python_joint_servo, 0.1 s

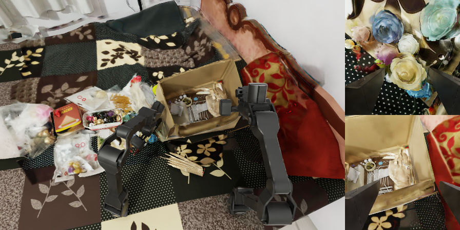R joints -1 71 74 -45 0 -1, 353 -257 289, 75 -1 -66, -1 -100 1, 86. L joints -23 110 73 -52 -17 -80, 336 160 40, 13 26 -96, 84 -54 -4, 66. Camera -129 18 975, 53 0 -85, -2 -100 -1
right.servo_j([-0.013, 1.234, 1.297, -0.789, 0.005, -0.013])
right.gripper.move(0.086)
left.servo_j([-0.406, 1.923, 1.269, -0.905, -0.291, -1.394])
left.gripper.move(0.066)

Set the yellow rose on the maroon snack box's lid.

left.servo_j([-0.405, 1.929, 1.261, -0.892, -0.289, -1.395])
left.gripper.move(0.065)
